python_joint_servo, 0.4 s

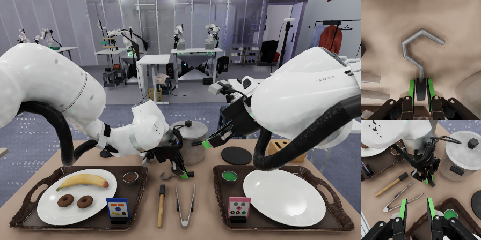R joints 37 -33 0 -152 31 157 -43, 395 -95 247, 39 59 -71, 83 -56 0, 38. L joints -23 21 -13 -115 -30 149 -101, 518 -14 15, 0 -41 -91, 100 2 0, 24. Camera -102 -24 555, 90 3 -43, 3 -100 -2
right.servo_j([0.642, -0.582, -0.002, -2.656, 0.541, 2.732, -0.750])
right.gripper.move(0.038)
left.servo_j([-0.408, 0.373, -0.225, -2.005, -0.531, 2.604, -1.762])
left.gripper.move(0.024)

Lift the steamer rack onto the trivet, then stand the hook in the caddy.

left.servo_j([-0.410, 0.358, -0.222, -2.003, -0.524, 2.589, -1.774])
left.gripper.move(0.000)
